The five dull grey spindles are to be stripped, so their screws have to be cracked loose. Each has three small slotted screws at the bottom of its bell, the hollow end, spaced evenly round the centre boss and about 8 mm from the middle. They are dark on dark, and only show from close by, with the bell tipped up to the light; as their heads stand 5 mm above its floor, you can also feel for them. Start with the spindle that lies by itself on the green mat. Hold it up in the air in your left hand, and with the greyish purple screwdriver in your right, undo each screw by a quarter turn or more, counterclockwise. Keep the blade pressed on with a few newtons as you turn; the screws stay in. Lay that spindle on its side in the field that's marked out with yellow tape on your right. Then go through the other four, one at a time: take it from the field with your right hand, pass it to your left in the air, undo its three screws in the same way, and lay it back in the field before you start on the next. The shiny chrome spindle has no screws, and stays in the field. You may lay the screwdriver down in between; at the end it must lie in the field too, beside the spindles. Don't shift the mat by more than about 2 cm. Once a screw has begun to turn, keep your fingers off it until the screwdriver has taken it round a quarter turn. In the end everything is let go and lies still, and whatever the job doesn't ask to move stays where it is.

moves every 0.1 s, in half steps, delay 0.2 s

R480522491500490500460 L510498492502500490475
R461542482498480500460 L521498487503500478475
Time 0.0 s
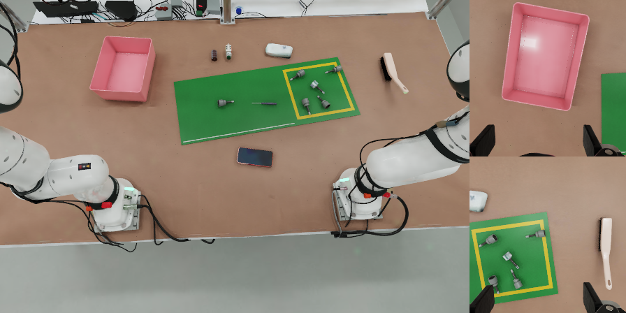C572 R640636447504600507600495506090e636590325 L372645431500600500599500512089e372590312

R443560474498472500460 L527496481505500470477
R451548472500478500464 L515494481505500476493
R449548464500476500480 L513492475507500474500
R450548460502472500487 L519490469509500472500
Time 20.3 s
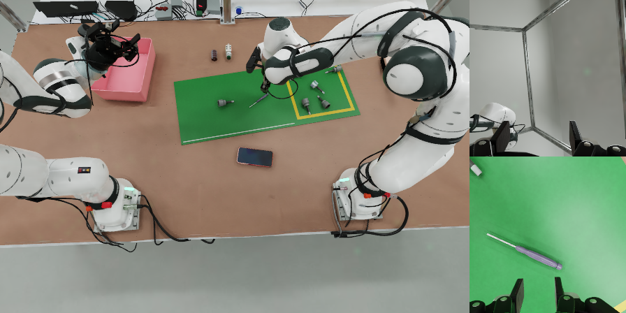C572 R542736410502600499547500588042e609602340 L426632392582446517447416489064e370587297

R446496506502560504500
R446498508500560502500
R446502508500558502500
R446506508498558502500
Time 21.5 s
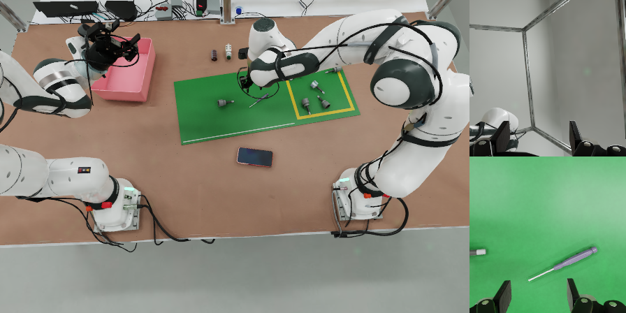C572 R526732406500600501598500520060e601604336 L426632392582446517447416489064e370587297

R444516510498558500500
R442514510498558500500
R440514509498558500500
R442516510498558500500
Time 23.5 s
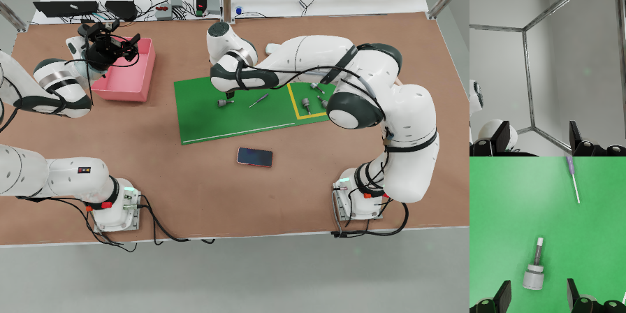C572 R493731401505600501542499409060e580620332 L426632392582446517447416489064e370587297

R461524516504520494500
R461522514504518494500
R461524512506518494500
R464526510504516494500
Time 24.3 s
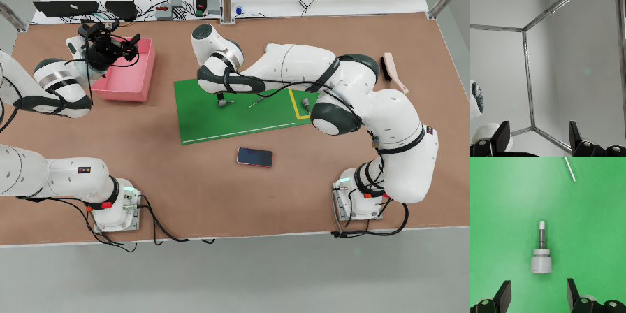C572 R485732401510599501528498404060e574629333 L426632392582446517447416489064e370587297

R485524513504506498500
R488524511504506498500
R488522509504506498500
R488522509504506498500
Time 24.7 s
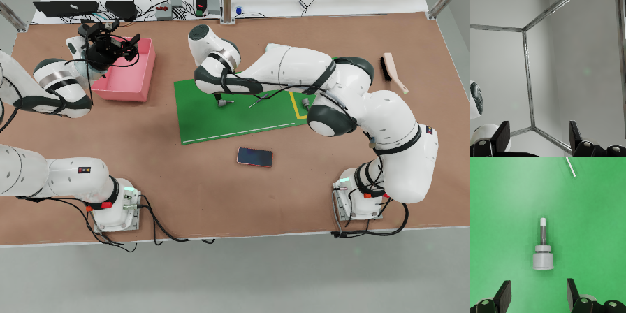C572 R484732401511599502527499404060e572632333 L426632392582446517447416489064e370587297

R488520509
R490514508
R492504508
R496496504
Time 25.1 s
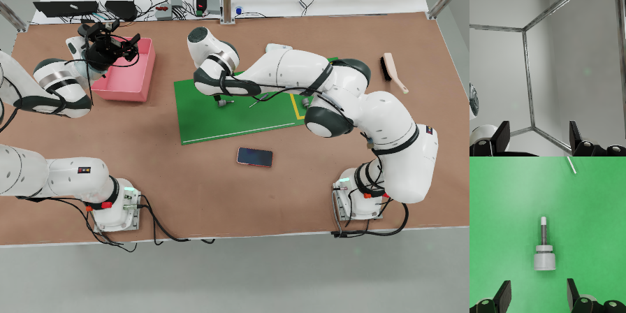C572 R483735402512599502524499403060e571634334 L426632392582446517447416489064e370587297

R500492502
R504492500
R504494500
R506498498
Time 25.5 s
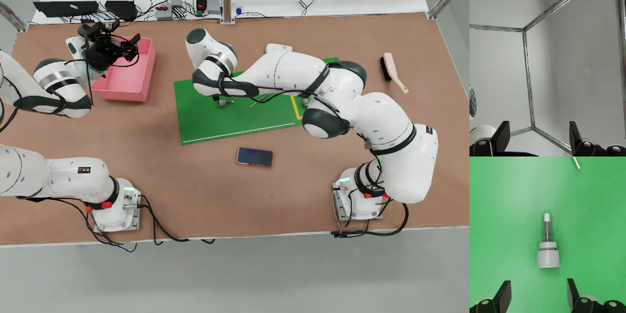C572 R482735402512599503524500403060e570637334 L426632392582446517447416489064e370587297

R506498498
R506498498
R506498498
R506498498
R506498498
R506498498
R506498498
R506498498
R504500498
hold
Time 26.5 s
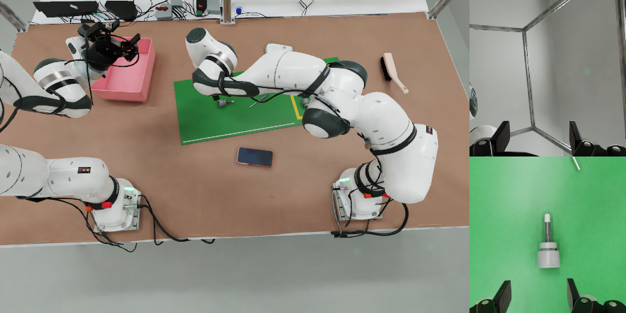C572 R482735402512599503524500403060e571636334 L426632392582446517447416489064e370587297

hold
hold
R496502500
R496500500
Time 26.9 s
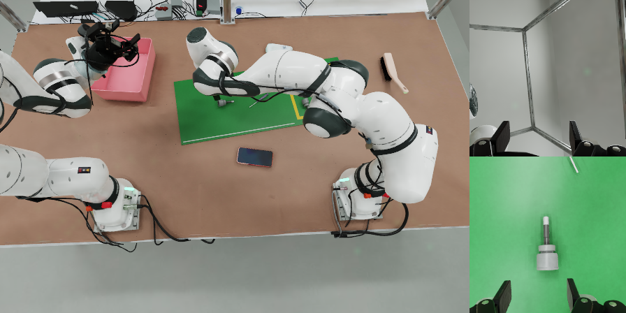C572 R483735402513599503524500403060e571636334 L426632392582446517447416489064e370587297

R496500500
R502526494
R510550490500498502500
R512550491
R514554493
R512548495
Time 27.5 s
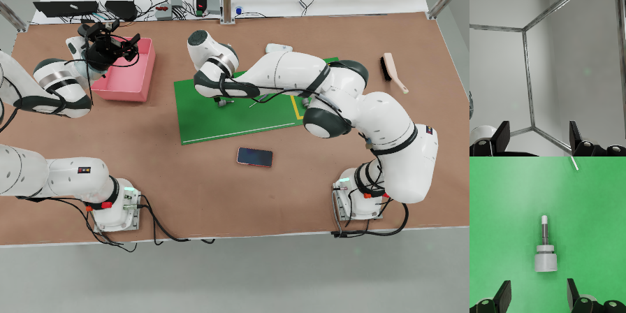C572 R483738401512599503524500403060e571636334 L426632392582446517447416489064e370587297

R506534498
R504532500
R502530502
R500532504
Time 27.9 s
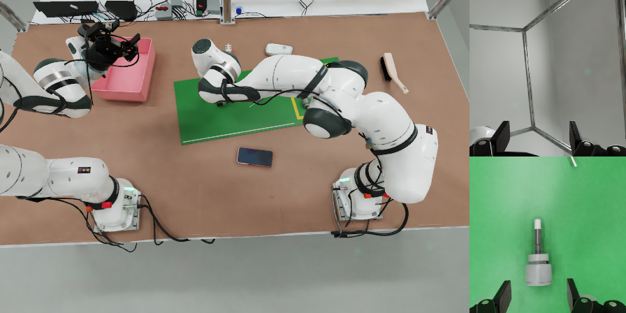C572 R486745400512599503524500403060e571636334 L426632392582446517447416489064e370587297

R498526506
R496526508
R496528508
R496530508
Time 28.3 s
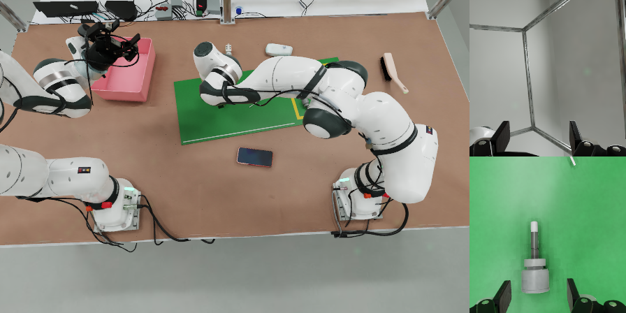C572 R487748400512599502524499403060e571636334 L426632392582446517447416489064e370587297

R496532508
R496532510
R494524510
R494518510
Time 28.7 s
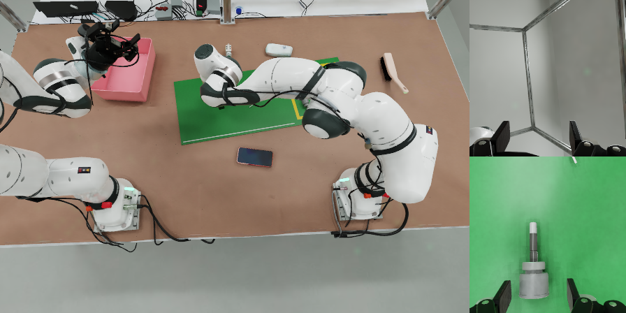C572 R487750399512599503524500403060e570637334 L426632392582446517447416489064e370587297

R494514510
R492512510
R492510510
R492510510
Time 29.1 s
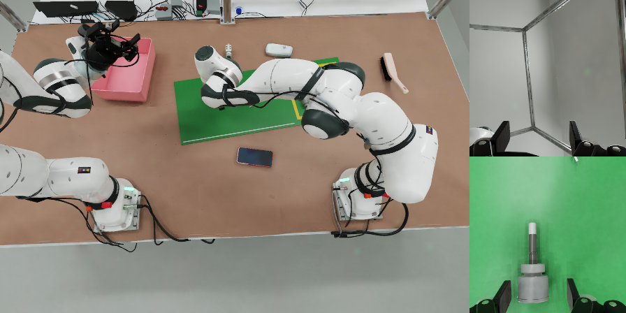C572 R487752400512599503524500403060e570637334 L426632392582446517447416489064e370587297

R494510508
R494508508
R494504508
R494502508
R494498506
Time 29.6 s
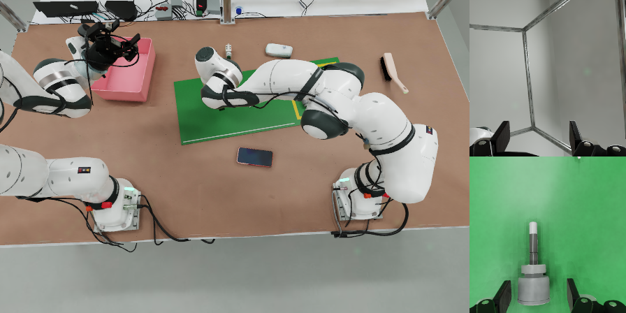C572 R487753400512599503524500403060e570638334 L426632392582446517447416489064e370587297

hold
hold
R502500496
R504500494
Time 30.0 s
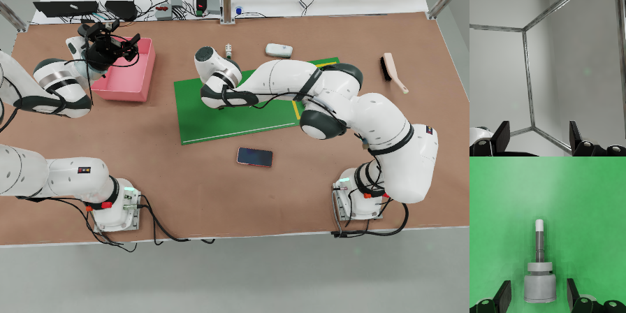C572 R486753401511599504525501403060e569639334 L426632392582446517447416489064e370587297

R504500494
R502500494
R502498496
hold
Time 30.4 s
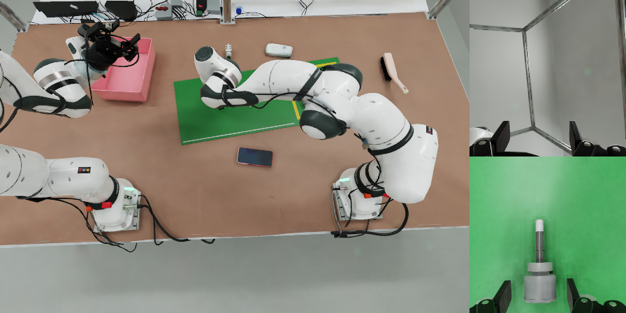C572 R486753401512599504525501403060e569639334 L426632392582446517447416489064e370587297

hold
hold
hold
R500498498500498500460
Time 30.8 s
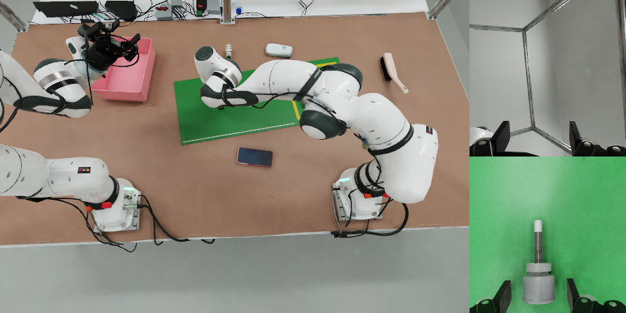C572 R486753401512599503525500403060e569639334 L426632392582446517447416489064e370587297

R500498498500498500460
R500498498500500500460
R500498498500500500460
R500498498500500500468
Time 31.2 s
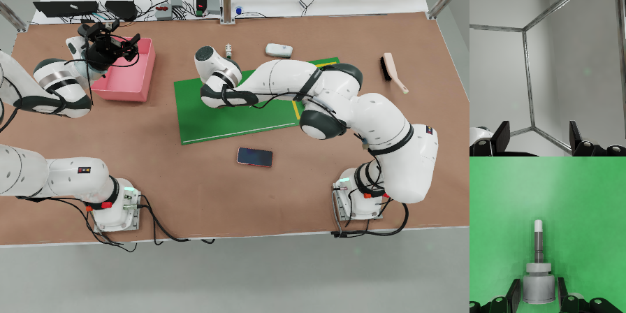C572 R486753401512599503525500403038e569639334 L426632392582446517447416489064e370587297

R500498498500500500468
R500498498500500500468
hold
hold
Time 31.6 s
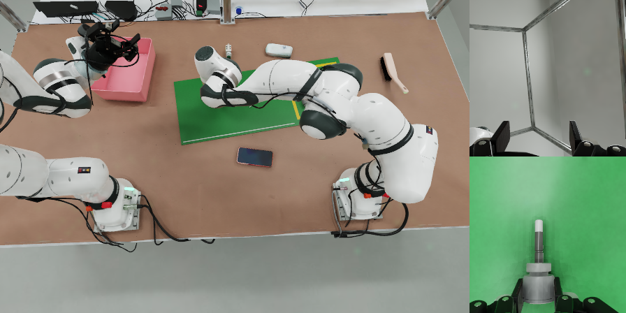C572 R486753401512599503525500403033e570639334 L426632392582446517447416489064e370587297

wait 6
R502468500498500502490
R502440500498500506490
R502430500498500508490
R506414498496500510490
R512410495496500510490
R516424495496500510490
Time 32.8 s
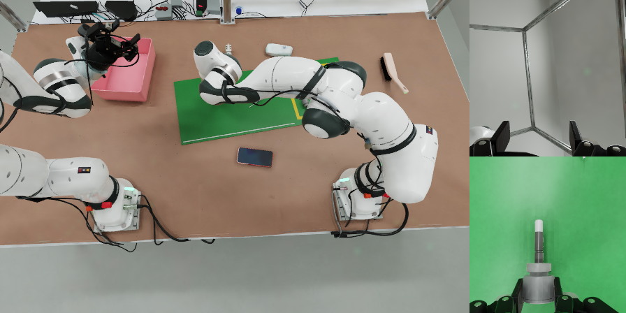C572 R484746401509600503525501403033e571636334 L426632392582446517447416489064e370587297

R516422495496500510490
R514420495494500510490
R512432495494500510490
R512456495494452506490
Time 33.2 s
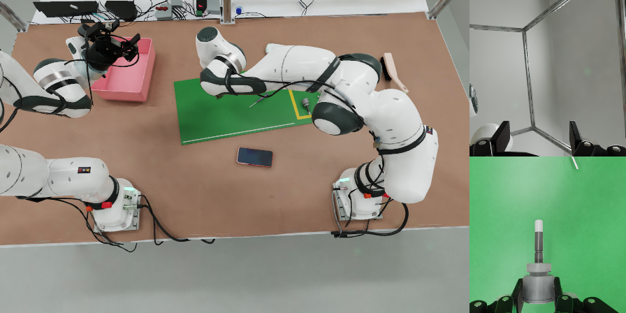C572 R484733401504600502525501403033e575627333 L426632392582446517447416489064e370587297

R510482494496406504490
R508500494498372502490
R510508500500358500490
R532490507500382500490
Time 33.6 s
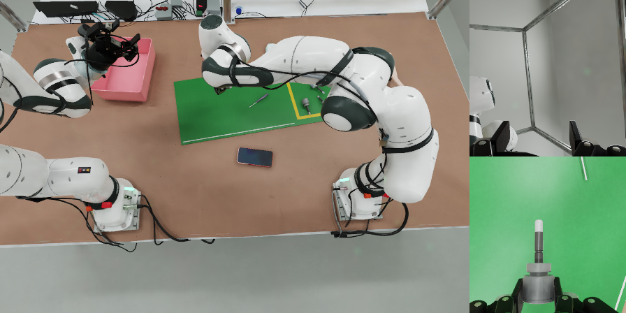C572 R485725400500600499551499414033e579622333 L426632392582446517447416489064e370587297

R554468510498410498490
R576448511496430498490
R586434510494438496490
R592430508494442496490
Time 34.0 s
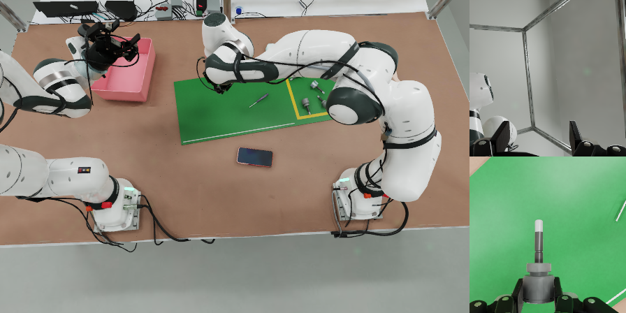C572 R488724400500600496590499457033e582620336 L426632392582446517447416489064e370587297

R592432506494444496490
R590438506494444496490
R588442506496444496490
R588444508496444496490
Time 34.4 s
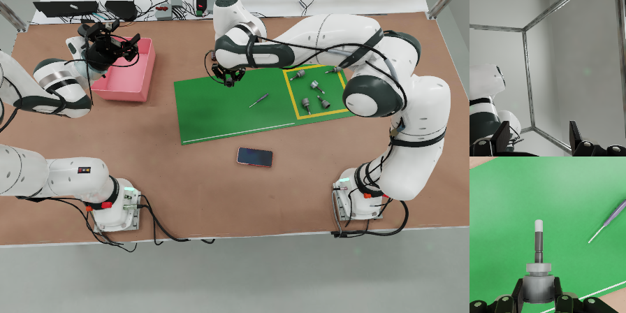C572 R500713401502600491599496486033e590613336 L426632392582446517447416489064e370587297

R586444508496444496490
R588442510496444496490
R588442510496444496490
R578448511498450496490 L528510501
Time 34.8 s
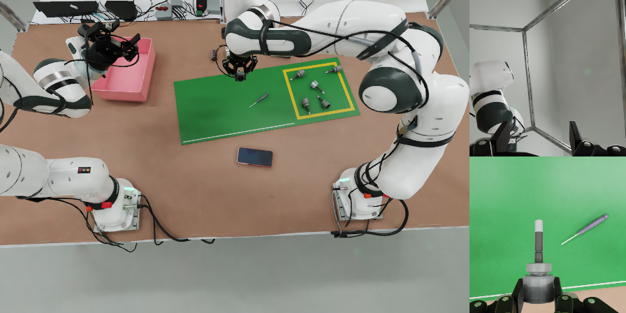C572 R511704402506599487599496514033e596607335 L426632392582446517447416489064e370587297

R570456511498456496490 L556520504
R562462511500462496490 L582528507
R546476510502472496490 L576526511
R546476512502472496490 L582528513
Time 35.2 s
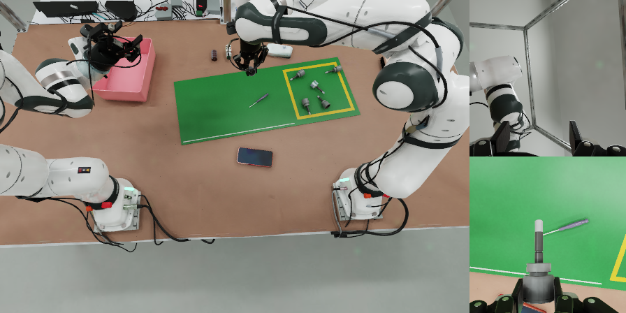C572 R522696402510598484592497539033e602603334 L429633392583446516447416489064e371587298

R550474512500470496490 L583528517
R555468514500466496490 L591530520
R547474516502474496490 L575524517
R545472516502474496490 L577526517
